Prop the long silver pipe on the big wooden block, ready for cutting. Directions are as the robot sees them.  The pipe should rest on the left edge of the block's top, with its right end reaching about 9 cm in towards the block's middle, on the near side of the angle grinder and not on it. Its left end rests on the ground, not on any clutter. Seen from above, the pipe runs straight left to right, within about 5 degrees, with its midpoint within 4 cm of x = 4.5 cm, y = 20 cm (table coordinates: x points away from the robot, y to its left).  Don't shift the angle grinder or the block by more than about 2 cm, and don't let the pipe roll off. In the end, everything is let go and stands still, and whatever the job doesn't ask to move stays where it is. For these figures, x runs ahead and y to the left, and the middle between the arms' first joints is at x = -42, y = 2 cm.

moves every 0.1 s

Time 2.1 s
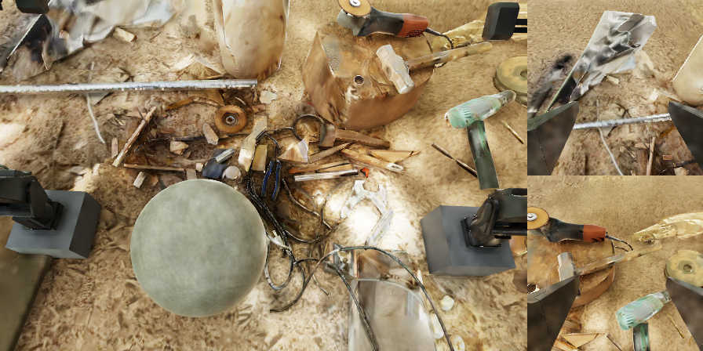C564 R627621394503568573600499497087 L383612406506560580600500492087

L500508502498496498473
L500516505496491496474
L501526508493486493488
L501531510492483492509
L501537511490479490500
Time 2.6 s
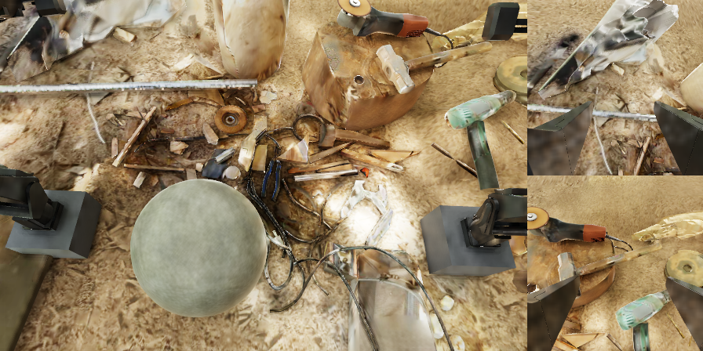C564 R627621394503568573600499497087 L384623409496568573599491514059

L500541513489476489500
L501545514488474487500
L501548515488473487500
L502550515487472487500
L502552515487471486500
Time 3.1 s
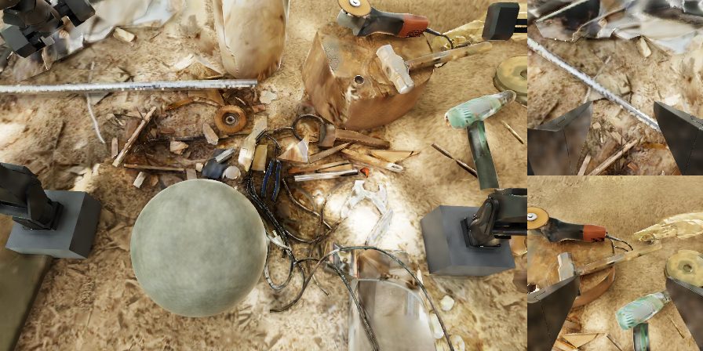C564 R627621394503568573600499497087 L385648415483584551578480559059

L503552516487470486500
L503552516486470486500
L503551515486471486500
L503549515487472486500
L503546514488473487500
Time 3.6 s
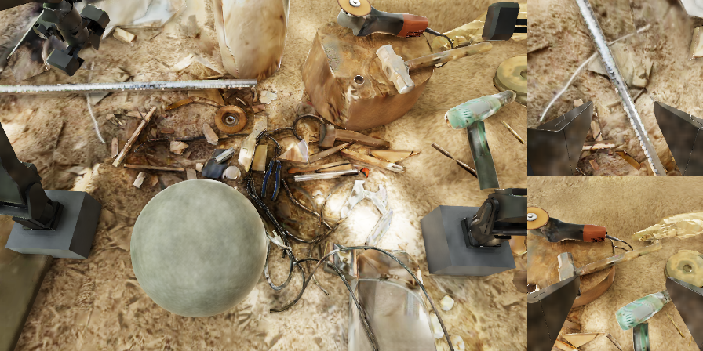C564 R627621394503568573600499497087 L387674422486597520534485593059

L503543514489475488500
L503538512490478489500
L502534511491480491500
L502527509493485493500
L501522507494488494500
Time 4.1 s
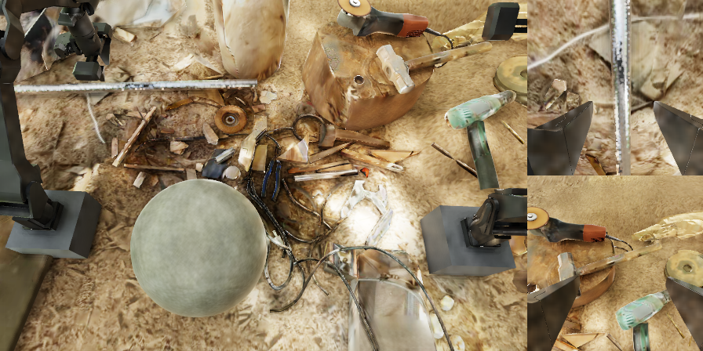C564 R627621394503568573600499497087 L388691427498600501499499600059

L502511504497493496500
L501503502
hold
hold
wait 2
L500508500
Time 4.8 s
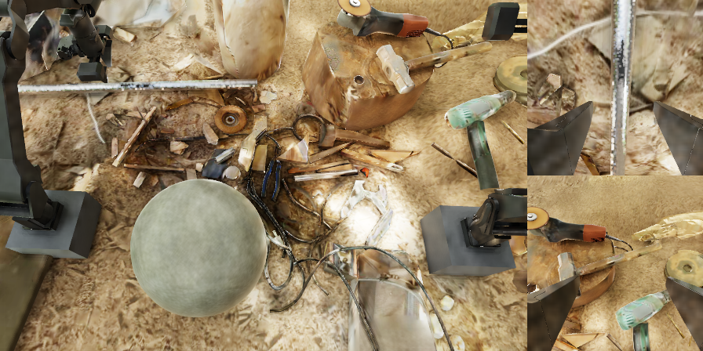C564 R627621394503568573600499497087 L388693427500600499495501600059

L500517499
L501526498
L501530498
L500528499500500501500
L499523500
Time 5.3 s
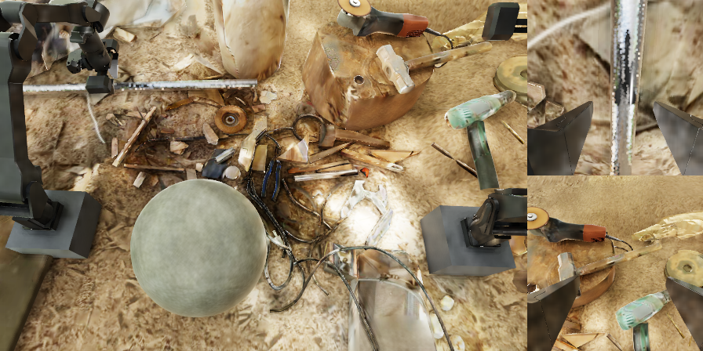C564 R627621394503568573600499497087 L389706427500600499495501600059

L500515499500500501487
L500510499500500500487
L499504500500500500460
L500502500500500500460
L500500500500500500466
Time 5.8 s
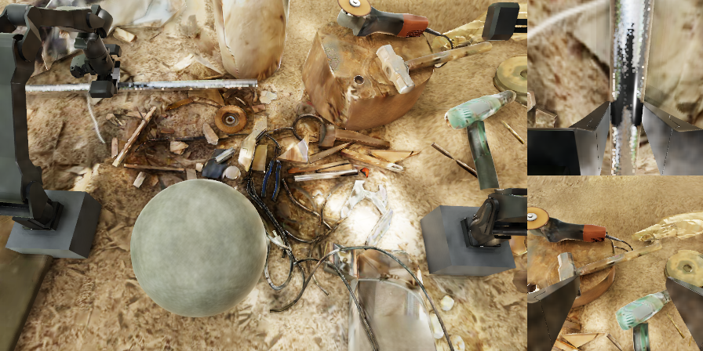C564 R627621394503568573600499497087 L389709427499600499495501600025

L500500499500500500475
L500500500500500500475
L500500500500500500475
L500493500
L500486501501500499490
L502476503504500497490
L503468505507501495490
L507465506509501493490
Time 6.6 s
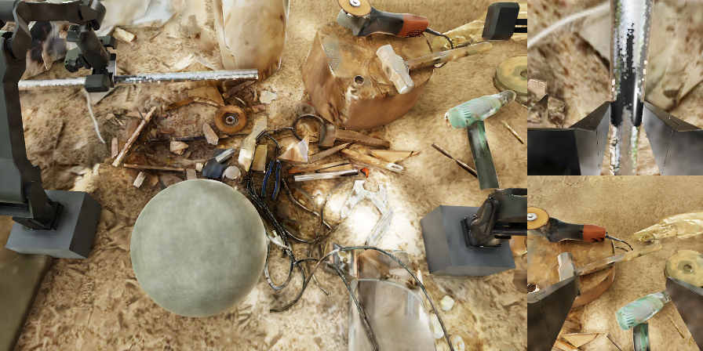C564 R627621394503568573600499497087 L389701427503600504496496600025

L510463507510502492490
L514464506511501492490
L517466507511501492490
L517473505509501494490
L515477504507501495490
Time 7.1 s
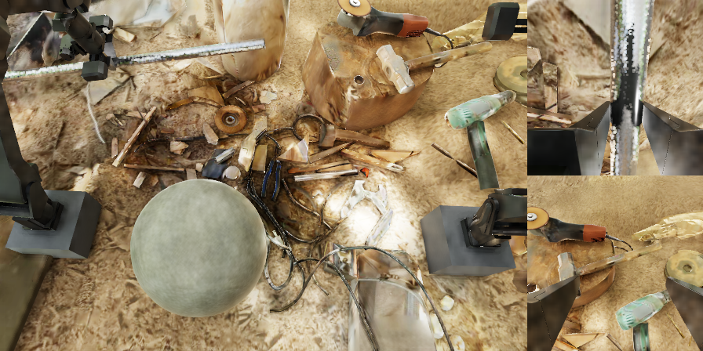C564 R627621394503568573600499497087 L396686430516597519496481598025

L508488502504501497490
L502494502
L501497501
L501497501
L500498501
L500496501
L500498501
L500498502
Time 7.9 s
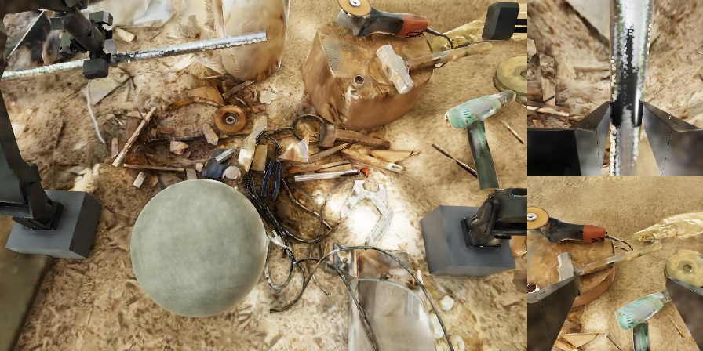C564 R627621394503568573600499497087 L398684430518596522496479598025

hold
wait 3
L508500500
L515500501502500500490
L528499502503499500490
L535499502504499500490
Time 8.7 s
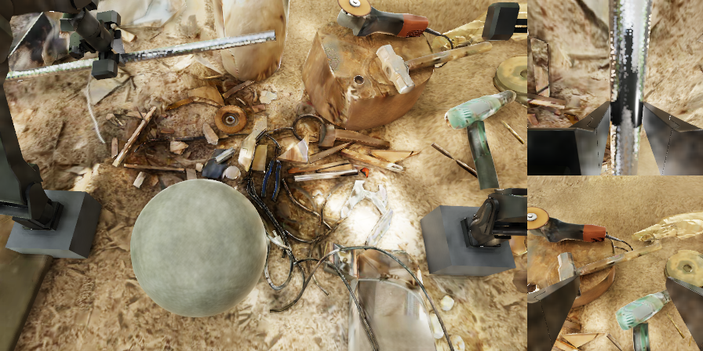C564 R627621394503568573600499497087 L405684431518595524496476597025

L543499503504499500490
L548499503504499500490
L552498504505499500490
L556498504505499500490
L556499504504499500490
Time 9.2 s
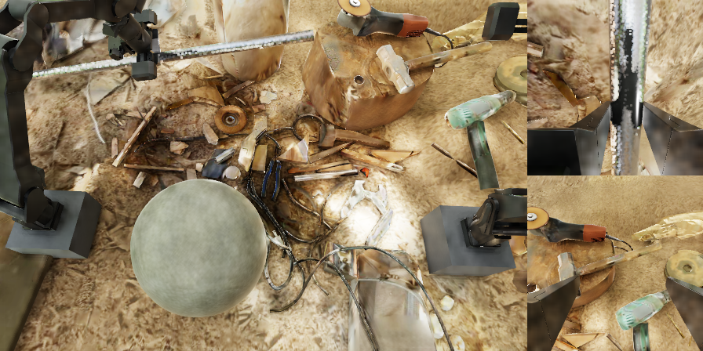C564 R627621394503568573600499497087 L431683432518593532495468595025

L556499503504499500490
L552499502503498500490
L550500501503499500490
L544501500
L539502501
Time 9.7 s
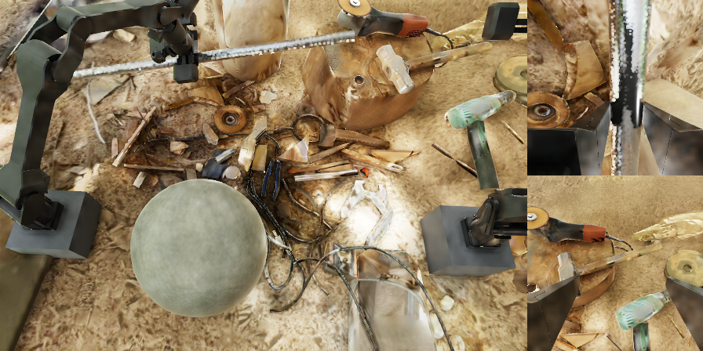C564 R627621394503568573600499497087 L457684431517592536495464593025

L529505500
L522509500
L511511501
L503511501
L499510501
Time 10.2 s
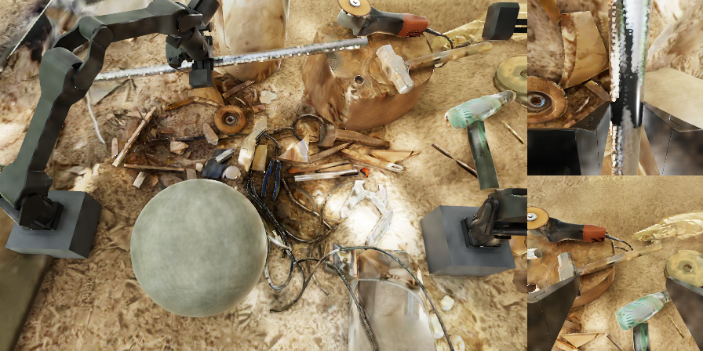C564 R627621394503568573600499497087 L464688431517592536495464593025

L499509501
L499506500
L499505500
L499503500
hold
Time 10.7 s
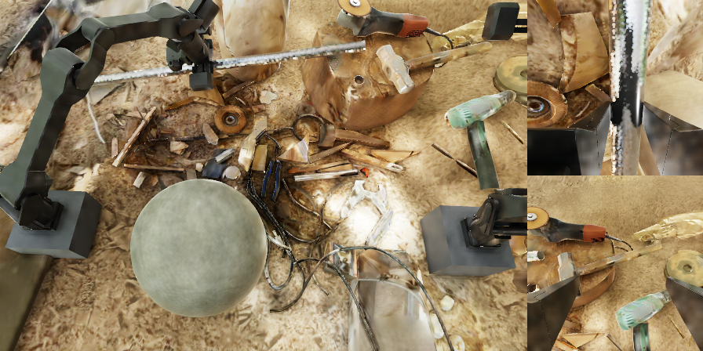C564 R627621394503568573600499497087 L464690431517592536495464593025

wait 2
L500500500500499500514
L500500500500499500506
L500499500500500500516
L499499499500500500506
L499500498499500501519
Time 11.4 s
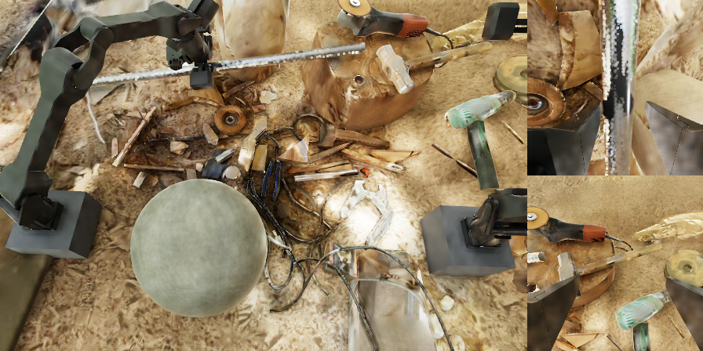C564 R627621394503568573600499497087 L464689432517591537494463593045

L499499498499500501511
L498491495500500500521
L497486492500500500512
L492474485500500500519
L488466478499500501509
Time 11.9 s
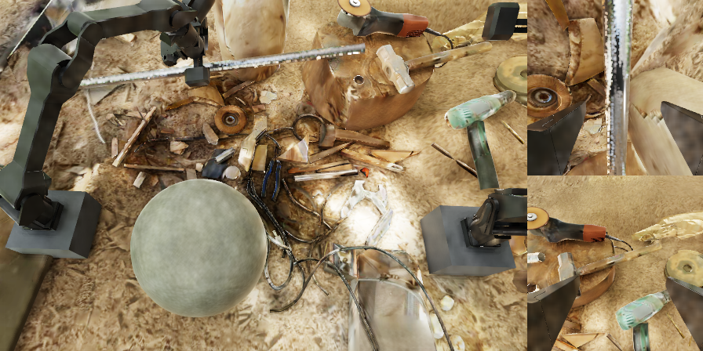C564 R627621394503568573600499497087 L462681428517591537494463593077

L482462470499500501507
L479462466
L481470470
L484478476
L491491487
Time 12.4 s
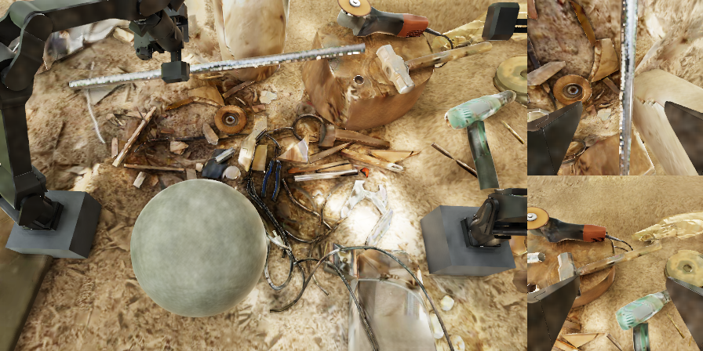C564 R627621394503568573600499497087 L453664415517591537494463593080

L496499495
L499503499
L499503499
hold
hold
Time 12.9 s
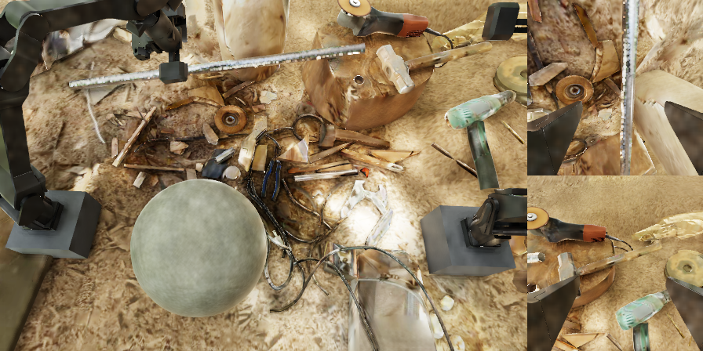C564 R627621394503568573600499497087 L453664415517591537494463593080

hold
hold
hold
hold
hold
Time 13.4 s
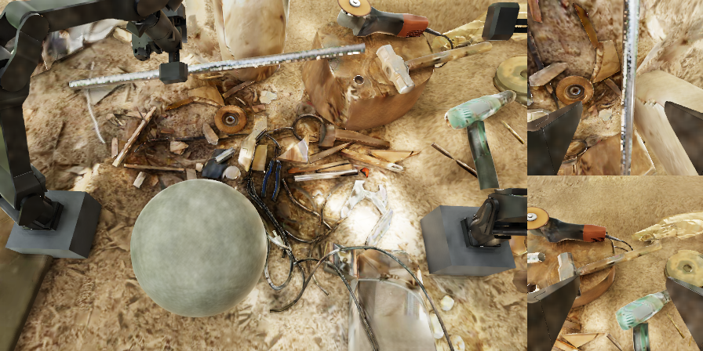C564 R627621394503568573600499497087 L453664414517591537494463593080

hold
hold
hold
hold
hold
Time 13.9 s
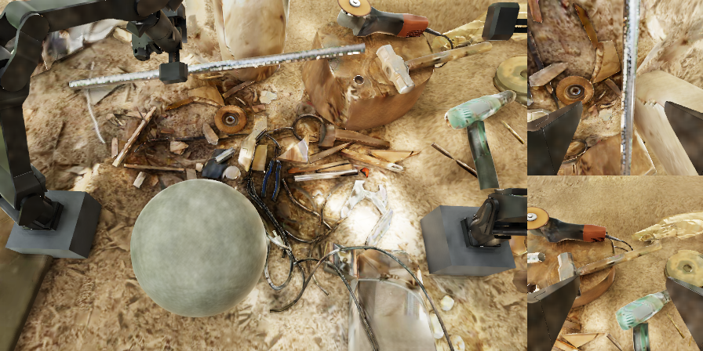C564 R627621394503568573600499497087 L453664414517591537494463593080

done
